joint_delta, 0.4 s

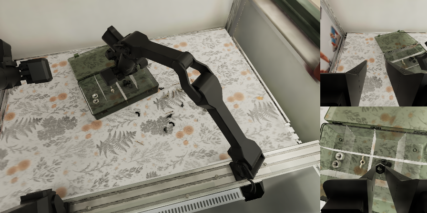R joints 37 138 126 -53 0 11, 455 36 82, 33 25 -91, 45 -89 -8, 14. L joints -1 71 74 -46 0 0, 352 300 282, 74 -1 -67, -2 -100 -1, 35. Camera -119 7 716, 52 -12 -84, -23 -97 0

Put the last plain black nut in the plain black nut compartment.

R499500463540497497486 L500500500500500500499
